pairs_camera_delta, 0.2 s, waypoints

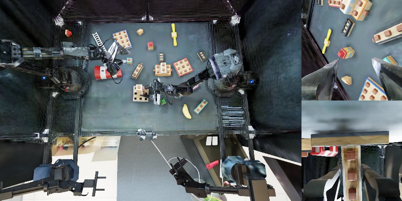R -52 -50 998, -97 1 26, -4 98 -20, 31. L -127 -231 915, 74 -5 67, -52 59 62, 48. Camera 1035, 1 -19 -98

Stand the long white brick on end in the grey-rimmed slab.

R: position x=-3 y=+2 z=+4 rotation rx=-0.6 ry=-0.3 rz=+0.2 grip=-13 | L: position x=-1 y=+1 z=+13 rotation rx=-0.5 ry=-1.7 rz=-0.2 grip=+1
